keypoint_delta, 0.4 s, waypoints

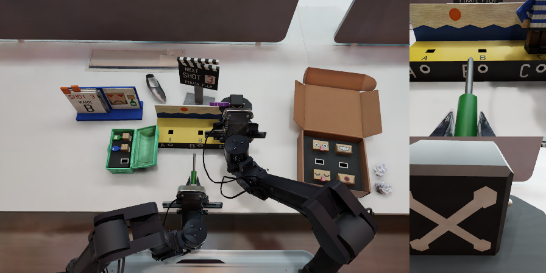R 97 717 443, 2 18 98, 100 0 -2, 56. L -23 814 270, 2 11 99, 100 -3 -2, 16. Camera 876, 1 89 46, 100 -1 0

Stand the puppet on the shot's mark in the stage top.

R500483499505499501496500501 L500500500496500500505499500
